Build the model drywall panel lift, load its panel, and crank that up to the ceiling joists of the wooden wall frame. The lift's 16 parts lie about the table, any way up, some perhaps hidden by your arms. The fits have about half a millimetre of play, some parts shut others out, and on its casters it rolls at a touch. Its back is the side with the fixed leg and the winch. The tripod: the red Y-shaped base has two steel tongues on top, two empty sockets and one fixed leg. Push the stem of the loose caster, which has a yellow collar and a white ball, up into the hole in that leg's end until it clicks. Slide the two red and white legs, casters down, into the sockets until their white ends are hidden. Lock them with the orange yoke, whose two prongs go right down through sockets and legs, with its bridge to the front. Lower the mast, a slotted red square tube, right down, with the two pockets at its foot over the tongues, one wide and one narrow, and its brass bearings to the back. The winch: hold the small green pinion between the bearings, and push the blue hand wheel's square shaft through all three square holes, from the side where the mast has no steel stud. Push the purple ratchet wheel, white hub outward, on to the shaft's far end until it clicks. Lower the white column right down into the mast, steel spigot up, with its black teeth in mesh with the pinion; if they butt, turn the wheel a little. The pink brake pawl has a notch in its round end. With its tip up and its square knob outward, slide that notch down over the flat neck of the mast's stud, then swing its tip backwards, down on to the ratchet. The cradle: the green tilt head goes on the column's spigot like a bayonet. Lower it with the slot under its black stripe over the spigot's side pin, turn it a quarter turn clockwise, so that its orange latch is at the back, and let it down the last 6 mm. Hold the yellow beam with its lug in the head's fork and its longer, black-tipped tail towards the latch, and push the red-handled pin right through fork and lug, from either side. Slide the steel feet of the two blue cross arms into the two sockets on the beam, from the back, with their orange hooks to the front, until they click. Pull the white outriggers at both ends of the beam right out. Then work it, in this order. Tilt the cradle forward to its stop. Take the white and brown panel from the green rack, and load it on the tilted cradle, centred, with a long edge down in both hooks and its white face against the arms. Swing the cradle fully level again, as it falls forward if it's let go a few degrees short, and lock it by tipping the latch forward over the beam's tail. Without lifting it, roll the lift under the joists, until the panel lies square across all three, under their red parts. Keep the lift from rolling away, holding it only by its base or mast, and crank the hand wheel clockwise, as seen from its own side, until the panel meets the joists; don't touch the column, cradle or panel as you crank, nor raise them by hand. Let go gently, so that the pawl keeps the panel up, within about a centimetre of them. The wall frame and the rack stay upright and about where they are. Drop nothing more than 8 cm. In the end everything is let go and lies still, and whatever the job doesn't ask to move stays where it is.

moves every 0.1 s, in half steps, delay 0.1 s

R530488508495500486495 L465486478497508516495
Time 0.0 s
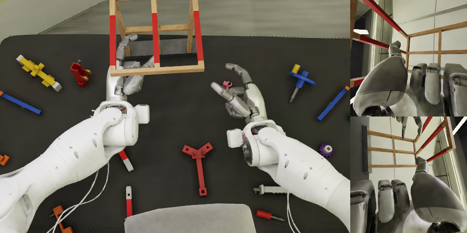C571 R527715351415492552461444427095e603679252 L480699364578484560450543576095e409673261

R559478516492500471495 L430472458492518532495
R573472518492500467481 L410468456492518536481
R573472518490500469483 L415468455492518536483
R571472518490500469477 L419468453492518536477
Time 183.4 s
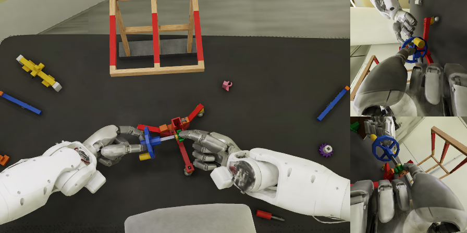C571 R502722316404492525503402482027e607667255 L476725310593535493478571567016e388650245

L502494492498490506490
L502494494498492506490
L502494494500492506490
L502494492500492506490
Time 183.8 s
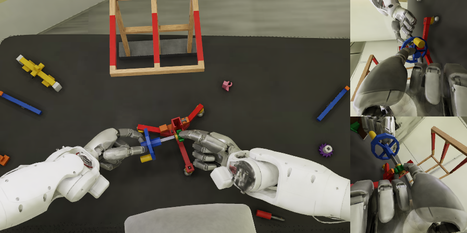C571 R502722316404492525503402482027e607667255 L477723308592539499470571564016e387649243

L502494492498492506490
L502496496498496504490
hold
hold
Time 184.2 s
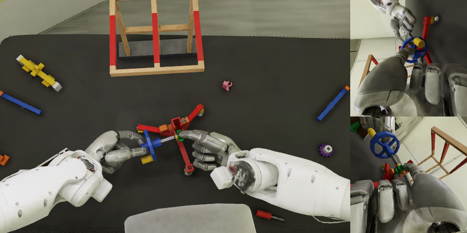C571 R502722316404492525504402482027e607667255 L477723307590543503465570562016e387649243

hold
L504498500
L508498500
L500500500
L500500500
L500500500
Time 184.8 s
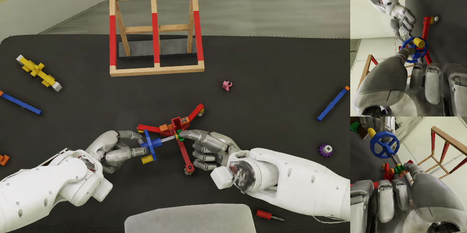C571 R503723316404492525503402482027e607667255 L477723308590543503465570562016e387649243

L498500500
L498498498
hold
hold
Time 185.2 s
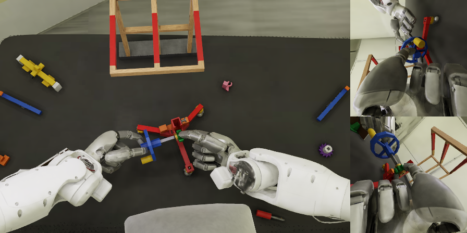C571 R502722315403492525504402482027e606667255 L477723307590543503465571562016e387649242

L498502500
hold
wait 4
L504500500
L506500502
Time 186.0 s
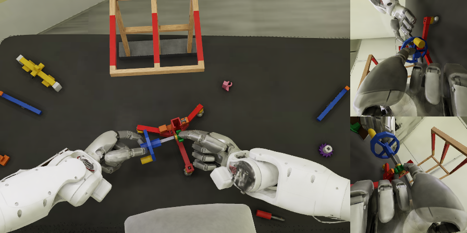C571 R502722315403492525504402482027e606667255 L477723307591542502465570562016e387649242

L508500502
L510500503
L500500500
R496498498 L500500500
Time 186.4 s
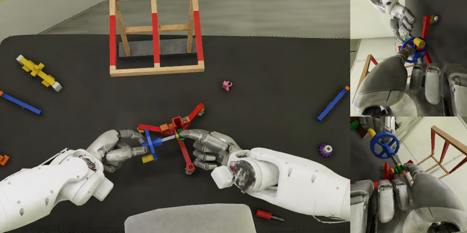C571 R503723316404492525503402481027e607667255 L477723308590543503465570562016e387649243

hold
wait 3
L502498500500500496490
hold
hold
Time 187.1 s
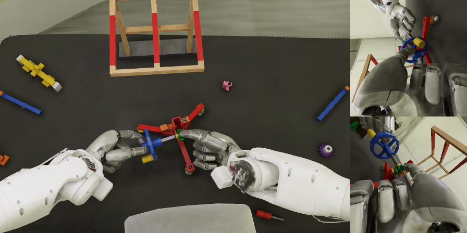C571 R503723316404492525503402481027e607667255 L477723308591542503466571562015e387649243

hold
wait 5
L498498498
L496498498
hold
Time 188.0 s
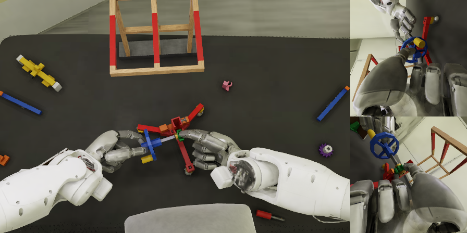C571 R502722316403492525503402481027e606667255 L477723308591541502466571562015e387649243

hold
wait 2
R500500500498496500490
R500500502498492500490
R500498502498492500490
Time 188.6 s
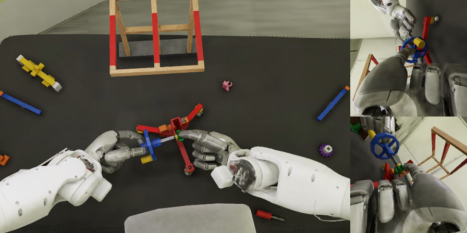C571 R502722316403492523504402482027e606666255 L477723308591541502466571562015e387649243

R500498502498492500490
hold
hold
hold
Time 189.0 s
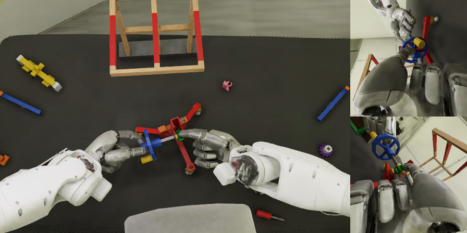C571 R502722316402492519505401484027e606666256 L477723308591541503466571562015e387649243

hold
hold
L502500500
L506500502
L508500502
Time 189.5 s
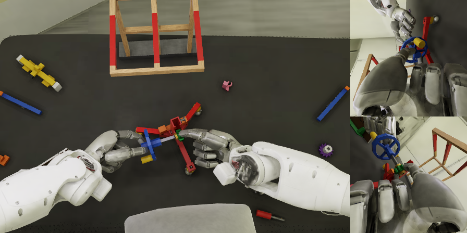C571 R502722316402492519505401484027e606666256 L477723308591541503466571562015e387649243

L508500500
L506500500
R496498498 L500500500
R496498496
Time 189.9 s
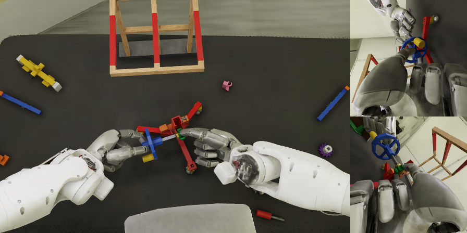C571 R503722317402493519504401483027e606666256 L478723309591541503466571562015e388649244

R496500496
R496500498
R496498498
R496498496
R496500496 L502500500502500498490
R498500496 L502502500
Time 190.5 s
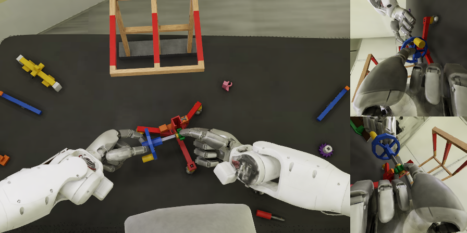C571 R503722317402493519504401483027e606666256 L478723309591541503466571562015e388649244

R498498496
R496498496
R496500498
R496500498
R496498496
R496498496
R496500496
R496500496
R496498496 L504500500
R496498496 L508500500
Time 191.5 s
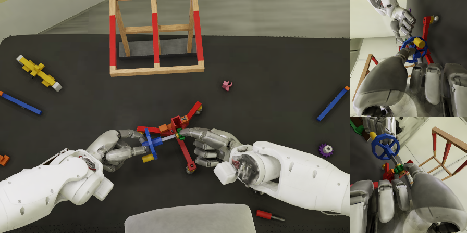C571 R503722317402493519504401483027e606666256 L478723309591541503466571562015e388650244

R496498496 L500500500
R494498496 L500500500
R494498496 L500500500
R496498496 L498500498
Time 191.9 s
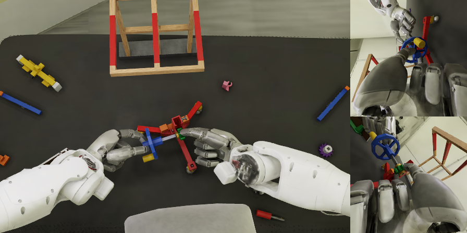C571 R503722317402493520504401483027e606666256 L478723309591541503466571562015e388650244

R496500496 L498498498
R496500496 L496500498
R496498496 L496500498
hold
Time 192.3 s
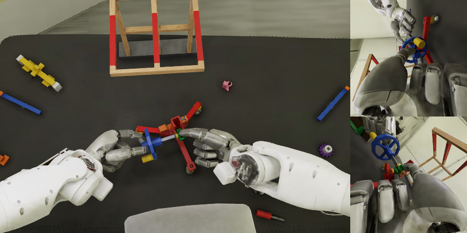C571 R503722316402493519504401483027e606666256 L477723308591540503467571562015e387650243

hold
hold
L500502498500498498490
L500504496
hold
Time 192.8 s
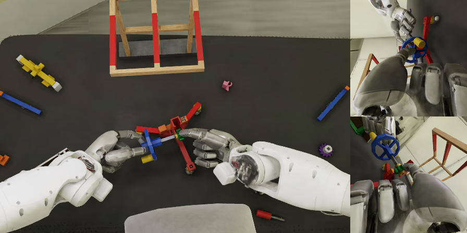C571 R502722316402492519504401483027e606666256 L477723308592540504467571562015e387650243

hold
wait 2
L502502500
L506502502
L508500502
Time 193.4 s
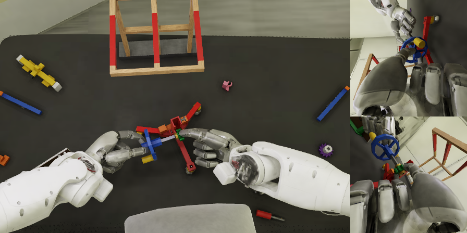C571 R503722316402493519504401483027e606666256 L478724308592540504467571562015e387650243

L500500500
R496500496 L500500500
R496500498
R496498498 L500500500
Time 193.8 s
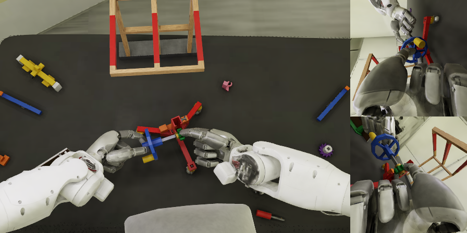C571 R503722317402493519504401483027e606666256 L478724308592540504467571562015e388650244

R496498496 L498500498
R496500496
hold
hold
hold
L500500498
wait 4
L502500500
L506500502
L508500502
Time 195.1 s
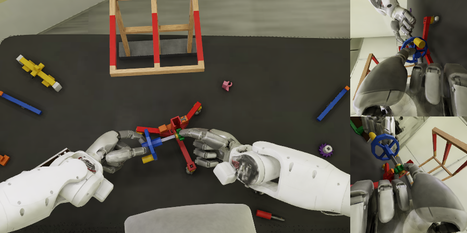C571 R502722316402493519504401483027e606666256 L478724308592540504467571562015e387650243

R498498496 L500500500
R496498496 L500500500
R496500496
R496500496 L500500500
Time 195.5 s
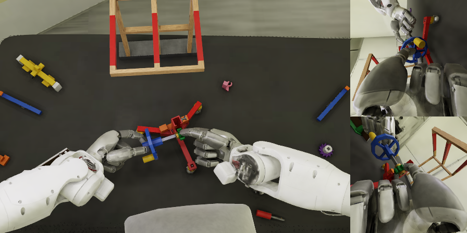C571 R503722317402493519504401483027e606666256 L478724308592540504467571562015e388650244

R496498496 L498500498
R496500496
R496500496
R496500496
R498500498
L500500498
R496500496
R498500496
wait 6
L498500498
L494500498
L496500498
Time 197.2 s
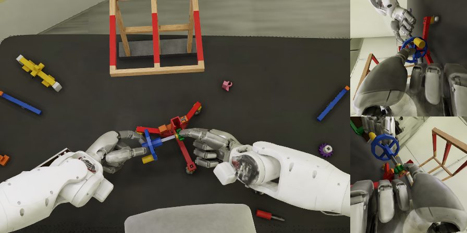C571 R502722316402492519505401483026e606666256 L477723308592540504467571562015e387650243

hold
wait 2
R500500502498498500490
R500500502498494500490
R500498502498492498490
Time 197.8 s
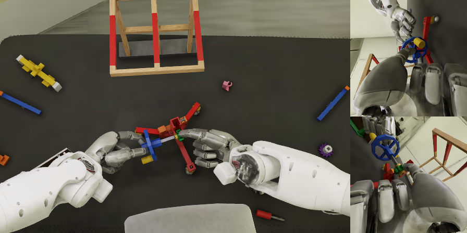C571 R502722316402492518505401484026e606666256 L477723308592539504467571562015e387650243

R498498504498492498490
hold
hold
hold
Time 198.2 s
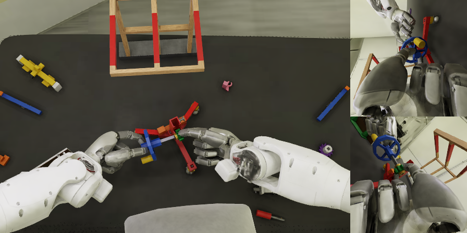C571 R502722316401493513505401486026e606665257 L477723308592540504467571562015e387650243

hold
L506500502
L512500507
L516500507
R496498496 L516498505
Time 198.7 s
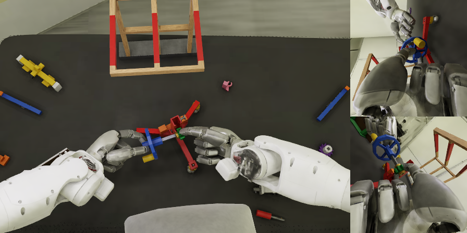C571 R503722317401494514504401485026e606664257 L478724309592540504466571562015e388650244

R494498494 L500500500
R493498492 L500500500
R493498492 L504500500
R493498492
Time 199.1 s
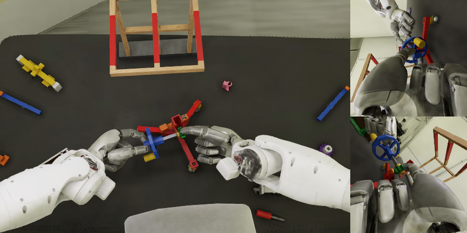C571 R503722318401494515503401485026e606664257 L479724309592540504466571562015e388650245

R493498492 L500498500
R493498492
R493498492
R492500494
R492500494
R494498492 L502496498
R494498492 L502496498
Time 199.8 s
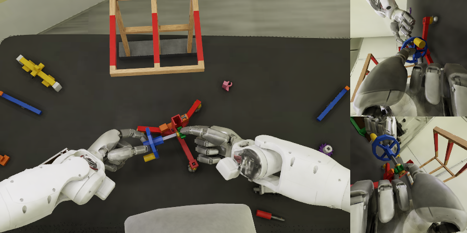C571 R503722318401494515504401485026e606664257 L478724309592540504466571562015e388650245

R494498494 L502496498
R494500494 L502496500
R494500494 L504498500
R494498494 L504498500
R494500494
R494500494
R494498494
R494500494
R494500494 L506498500
R494498494 L508498502
R494498494 L500500500
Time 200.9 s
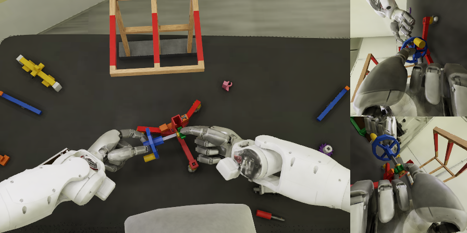C571 R503722318401494515504401485026e606664257 L479724309591540504466571562015e388650245

R493498492 L500500500
R493500492 L500500500
R492500494 L498498498
R492498494
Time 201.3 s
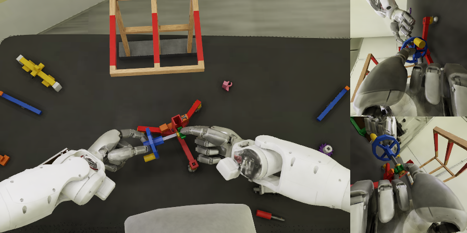C571 R503722318401494515504401485026e606664257 L479724309592540504466571562015e388650245

R494498494 L498498498
R496498494 L498498498
R496500494 L496498498
R496500496 L496500498
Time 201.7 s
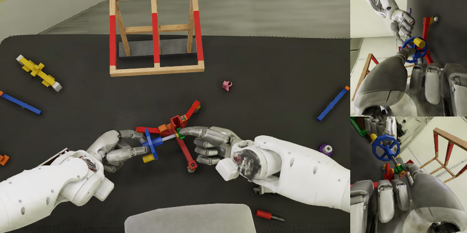C571 R503722317401494514504401485026e606664257 L478724309592540504467571562015e388650244

hold
hold
hold
L500500498
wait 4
L500498498498496504490
L502496494498492506490
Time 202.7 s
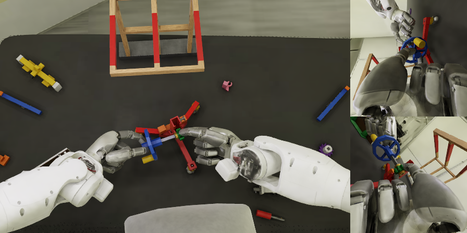C571 R502722317401494513504401485026e606665257 L478723308592540504466571562015e387650243

L502496494498492504490
L500498496498492502490
L500496494498492504490
L502496496498494504490
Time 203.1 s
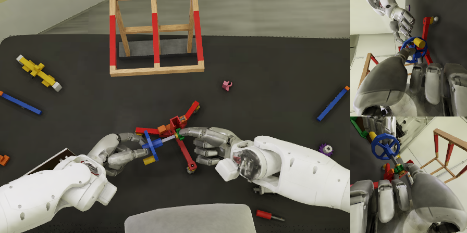C571 R502722317401494513504401485026e606665257 L478723307590543509460571558015e387649243

L502498496498494504490
L502498494498492504490
L500498496498492504490
hold
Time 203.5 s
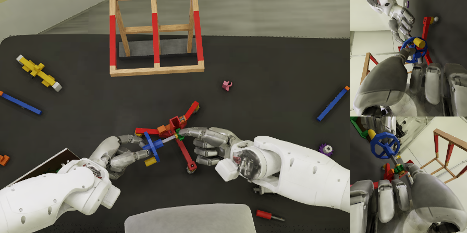C571 R502722317401493513505401485026e606665257 L479722306588546513456570555015e387649243

hold
hold
hold
L496500498
L492500496
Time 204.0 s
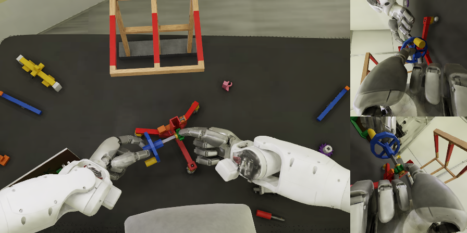C571 R502722317401493513505401485026e606665257 L479722305588546513455570555015e387649243

L492502498
L492502498500498498490
L490502495
L490502495
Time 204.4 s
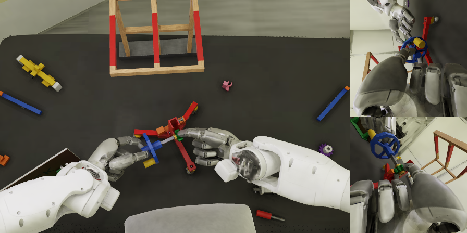C571 R501722316401493512505401486026e605665257 L478722305588545514455571555015e386649241

R504502504 L492502498
R506502504 L490504499
R506502506 L500500500500500500490
R508502506 L500500500
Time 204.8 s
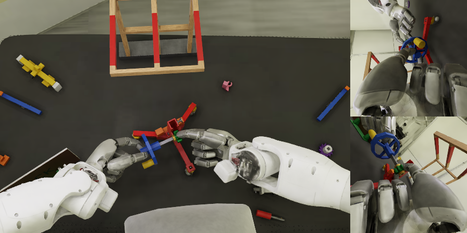C571 R501722315401493511506401486026e605665257 L477721304588545513456571555015e386649240

R508502506
R506502506
R506502506
R506502506
R506502506 L500504500
R506502506 L502504502
R506502504 L504506502
R504502504 L504506502
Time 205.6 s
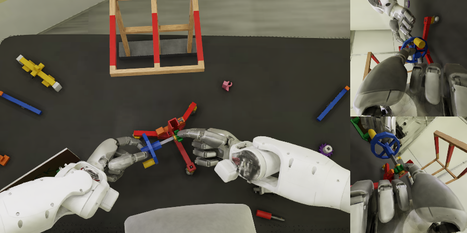C571 R501722316401493512505401486026e605665257 L477722304588545514456571556015e386649241

L500504500
L498504498
L498504498
hold
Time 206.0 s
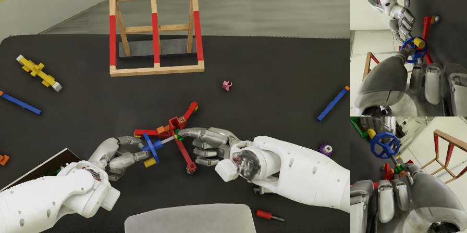C571 R502722316401493513505401486026e606665257 L478722305588545514456570556015e387649242

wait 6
R502500500500500500514 L500500500
R502498500 L502500500
L502500500
R498498498500498502492 L504496502
R498498498500498502490 L502496502
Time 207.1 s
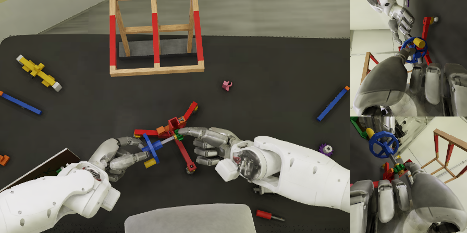C571 R502722316401493513505401485033e606665257 L478722305588545514455571555015e387649242

hold
hold
hold
L502498502506500502490
L504498502512500505490
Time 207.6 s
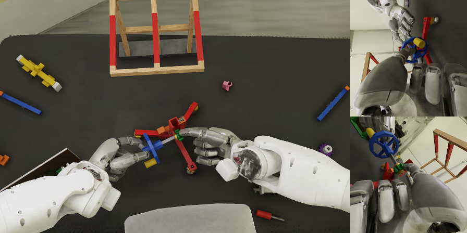C571 R502722317401493513505401485027e606665257 L478722305588545514455570555015e387649242

L504500502502500500490
L504498502492500496490
L504498504488500493490
L504500504488500493490
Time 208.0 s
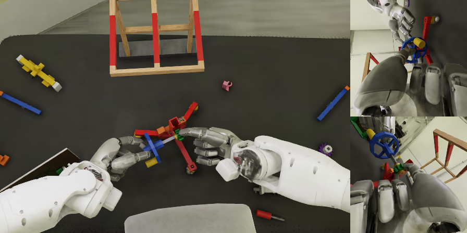C571 R502722316401493513505401486027e606665257 L479722305589545514456571554015e387649243

L502500502500500500490
L502498502510500505490
L504498502512500507490
L506500502514500507490
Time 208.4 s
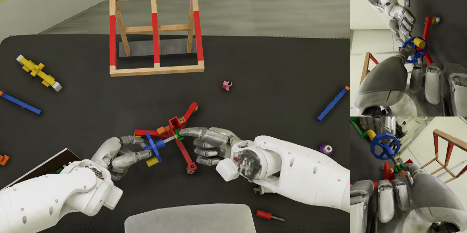C571 R502722316401493513505401486027e606665257 L480722306588545514455570555015e388649244

L504500504502500500490
L504500504490500495490
L502500502494500498490
hold
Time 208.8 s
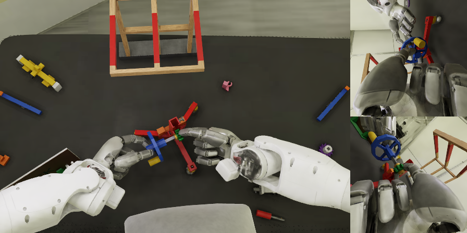C571 R502722316401493513505401486027e606665257 L481722306588545514456570555015e388650245

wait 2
L502498502
R500502502 L504498504
L506498506
L504498504
